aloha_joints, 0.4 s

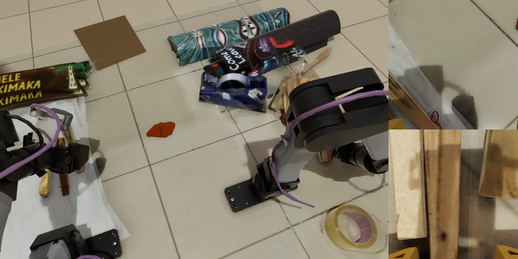R joints -104 86 36 -21 -32 -59, 19 -538 28, 46 -39 -80, -64 -77 1, 41. L joints -1 47 40 -47 22 27, 224 185 159, 55 -38 -74, -58 -81 -1, 65. Camera -133 -8 697, 48 -16 -86, -34 -94 -1
[-0.019, 0.820, 0.707, -0.817, 0.385, 0.479, 0.70, -1.820, 1.505, 0.632, -0.370, -0.566, -1.028, 0.44]

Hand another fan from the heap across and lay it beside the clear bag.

[-0.019, 0.820, 0.707, -0.817, 0.385, 0.479, 0.71, -1.807, 1.526, 0.628, -0.359, -0.543, -1.002, 0.45]
